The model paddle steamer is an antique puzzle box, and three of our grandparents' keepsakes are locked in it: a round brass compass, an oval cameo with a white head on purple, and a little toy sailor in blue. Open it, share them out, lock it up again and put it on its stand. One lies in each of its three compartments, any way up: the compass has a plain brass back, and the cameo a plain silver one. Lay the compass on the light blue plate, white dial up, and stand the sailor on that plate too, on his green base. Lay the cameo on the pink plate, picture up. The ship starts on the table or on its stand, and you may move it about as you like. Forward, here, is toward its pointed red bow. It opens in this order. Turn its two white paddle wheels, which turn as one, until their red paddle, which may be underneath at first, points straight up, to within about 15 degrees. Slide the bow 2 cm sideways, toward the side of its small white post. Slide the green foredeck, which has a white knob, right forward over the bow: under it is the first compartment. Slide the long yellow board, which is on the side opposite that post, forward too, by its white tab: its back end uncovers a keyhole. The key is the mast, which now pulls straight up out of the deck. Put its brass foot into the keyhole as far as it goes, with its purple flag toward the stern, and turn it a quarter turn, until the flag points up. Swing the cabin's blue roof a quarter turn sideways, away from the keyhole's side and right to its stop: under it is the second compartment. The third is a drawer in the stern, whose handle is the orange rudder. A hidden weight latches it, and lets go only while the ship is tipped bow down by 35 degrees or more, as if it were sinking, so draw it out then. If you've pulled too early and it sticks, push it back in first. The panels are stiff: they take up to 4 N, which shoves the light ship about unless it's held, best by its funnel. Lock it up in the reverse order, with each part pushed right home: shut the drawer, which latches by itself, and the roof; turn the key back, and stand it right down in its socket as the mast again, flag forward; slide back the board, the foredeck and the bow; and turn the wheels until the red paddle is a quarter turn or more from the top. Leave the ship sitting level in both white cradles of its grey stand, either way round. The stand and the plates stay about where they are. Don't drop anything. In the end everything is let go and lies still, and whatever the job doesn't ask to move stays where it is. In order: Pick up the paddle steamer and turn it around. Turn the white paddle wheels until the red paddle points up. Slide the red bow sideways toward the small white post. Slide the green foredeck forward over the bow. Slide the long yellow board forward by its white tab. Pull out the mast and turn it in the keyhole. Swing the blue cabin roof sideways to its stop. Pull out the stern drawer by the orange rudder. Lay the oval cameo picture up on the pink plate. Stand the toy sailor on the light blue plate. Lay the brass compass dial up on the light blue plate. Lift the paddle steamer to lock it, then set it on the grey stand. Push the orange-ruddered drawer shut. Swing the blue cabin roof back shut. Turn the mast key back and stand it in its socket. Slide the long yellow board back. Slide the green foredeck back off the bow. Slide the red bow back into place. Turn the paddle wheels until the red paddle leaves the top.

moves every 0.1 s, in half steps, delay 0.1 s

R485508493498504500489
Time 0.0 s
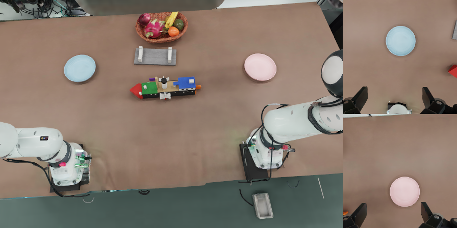C570 R626660447503599513600497502085e624609319 L362653412493600493599507511085e362609301

R469518488498510500489
R446532478494518500489
R426540468494524502500
R415546461494526500500
R436532467496520500500
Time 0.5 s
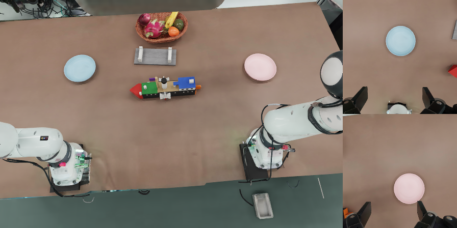C570 R617666444503600509600497492074e623609319 L362653412493600493599507511085e362609301

R439532465496520500500
R441530463498522500500
R431536458496526500500
R441528461498522500500
R435530461498522502500
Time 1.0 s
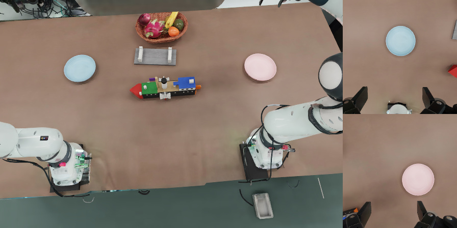C570 R605673439504600503598497480074e622609318 L362653412493600493599507511085e362609301

R433530459500524502500
R423536456498526504500
R435528461500522504500
R431530458500522504500
R429530458500524506500
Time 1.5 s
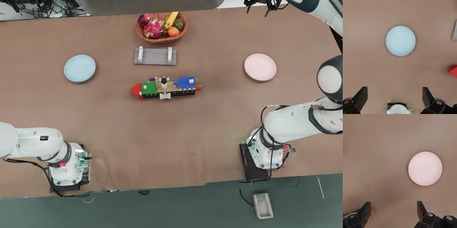C570 R594680434505600499594495467074e620609318 L362653412493600493599507511085e362609301

R421536456498528506500
R435528461500522506500
R433530461500522506500
R429532462498524506500
R421538458497528508500
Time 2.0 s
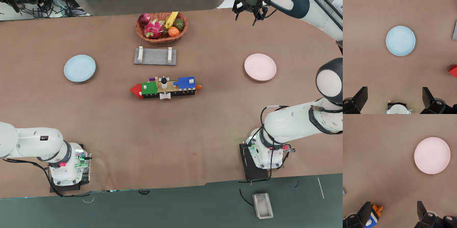C570 R582687429503600496589496455074e619609318 L362653412493600493599507511085e362609301

R433530465498522506500
R430534466498522506500
R426536466497524508500
R416542465497528508500
R432534473498522506500
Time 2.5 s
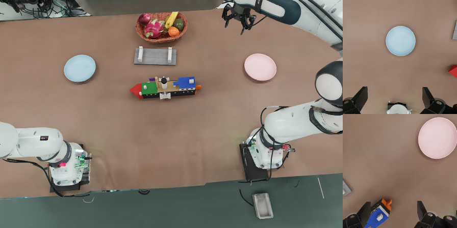C570 R570693423499600493582497443074e617609317 L362653412493600493599507511085e362609301

R428538472498522506500
R424538472495524508500
R414544467495528510500
R430536472495522508500
R428538472497524508500
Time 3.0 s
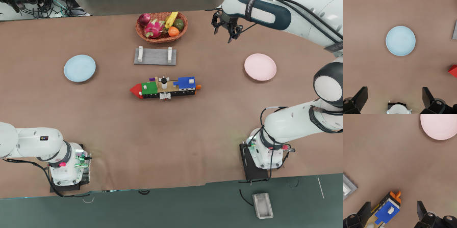C570 R557700417496600491573497432074e616609319 L362653412493600493599507511085e362609301

R424540470497526508500
R416544467497528508500
R430536470497522508500
R428536470495522508500
R424538470495524508500
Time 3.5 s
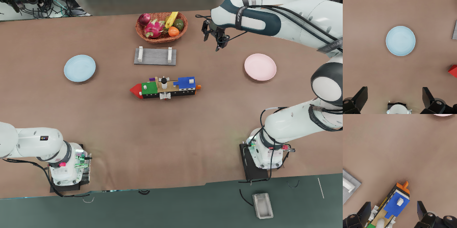C570 R546707412492599490564498423074e614610321 L362653412493600493599507511085e362609301

R416542467495528510500
R430536472497522508500
R428538468497524508500
R424538468497526508500
R416542465497528510500
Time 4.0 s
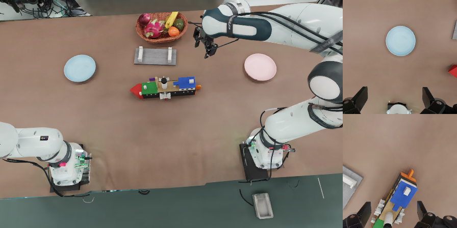C570 R534714408487599490552498415074e612610323 L362653412493600493599507511085e362609301

R430534470497522508500
R428538468497522508500
R426538468495524510500
R416542465497528512500
R430534470497524510500
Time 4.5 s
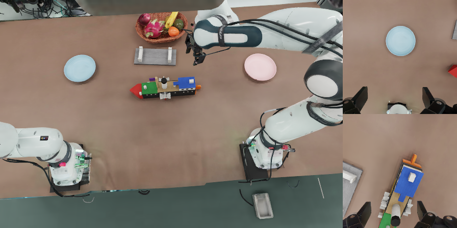C570 R521721403481598491540499408074e609611327 L362653412493600493599507511085e362609301

R428538468497524508500
R426538466497526508500
R416542465497528510500
R432534471497522508500
R434536471497520508500
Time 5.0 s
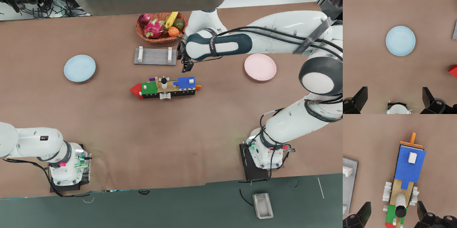C570 R508728397476597493527500404074e606613331 L362653412493600493599507511085e362609301

R440532475500520506500
R442530477500520506500
R448528478500518504500
R455524482502514504500
R465518489502512502500
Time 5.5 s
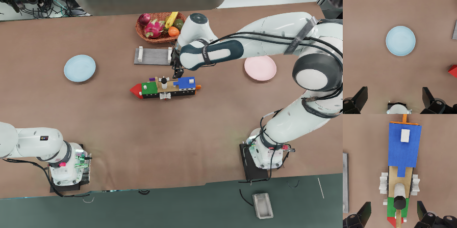C570 R499734393472596494516498401074e602615335 L362653412493600493599507511085e362609301

R471514492502510502500
R474510494502508502500
R476508494504506502500
R476508494504506502500
R474508494504506500500
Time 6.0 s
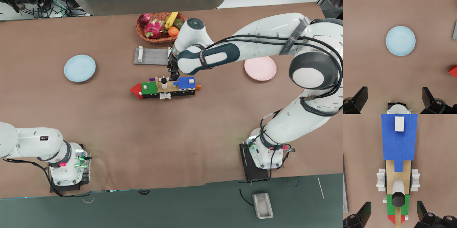C570 R495736391470595495512499401074e600616336 L362653412493600493599507511085e362609301

R474510494502508500500
R480508496502506500500
R484504499
R488500503
R490498505
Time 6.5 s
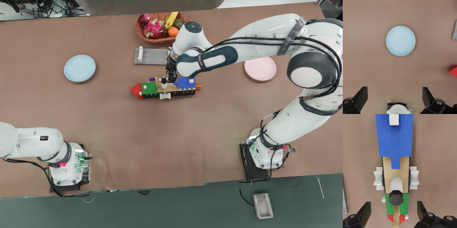C570 R493738390470595496509498400074e599617337 L362653412493600493599507511085e362609301

R490498505
R490498505
R490498503
R492500501
R494500502
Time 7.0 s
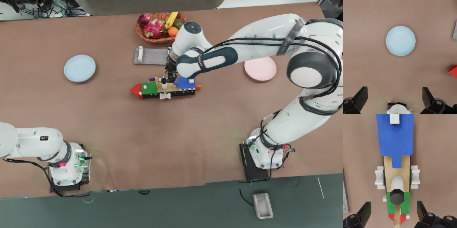C570 R492737390470595497509500400074e599617337 L362653412493600493599507511085e362609301

hold
hold
hold
hold
hold
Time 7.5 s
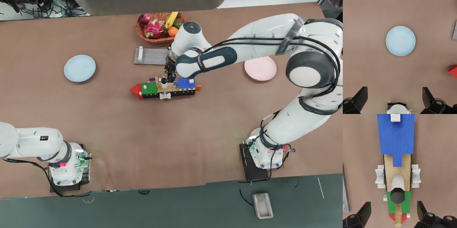C570 R492737390470595497509500400074e598617338 L362653412493600493599507511085e362609301

hold
R498508498
R496518498
R490542497
R484560495
R486560495
R486558495
R486548497
